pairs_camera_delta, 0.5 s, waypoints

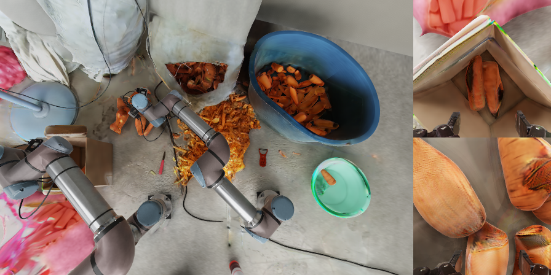R -419 -204 1261, -28 -7 96, -73 -63 -26, 76. L -678 125 893, -1 22 98, -83 -55 11, 74. Camera 1234, 2 -22 -98

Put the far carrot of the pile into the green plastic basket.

R: position x=-3 y=+0 z=+17 grip=-40 | L: position x=+53 y=-121 z=+21 rotation rx=+0.1 ry=-0.1 rz=+0.0 grip=+1
